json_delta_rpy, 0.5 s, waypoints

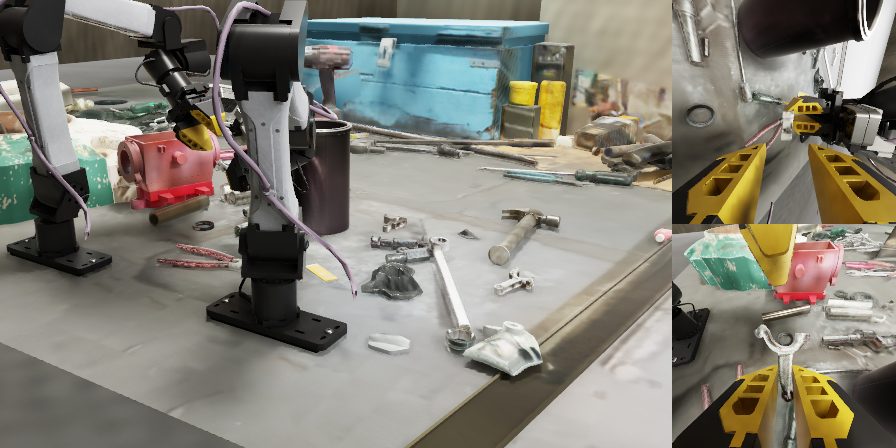R 232 17 121, 21 86 -47, 97 -26 -3, 11. L 247 91 187, -2 -70 -71, -15 -70 70, 41. Camera -676 -740 438, 81 49 -32, 52 -85 1

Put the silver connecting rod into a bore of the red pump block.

{"right": {"position": {"x": 4.6, "y": 5.8, "z": 17.0}, "rotation": {"roll": 1.6, "pitch": -2.5, "yaw": 1.7}, "grip": 0.00}, "left": {"position": {"x": -1.4, "y": -5.4, "z": 0.6}, "rotation": {"roll": -2.0, "pitch": 0.5, "yaw": -0.5}, "grip": 0.43}}
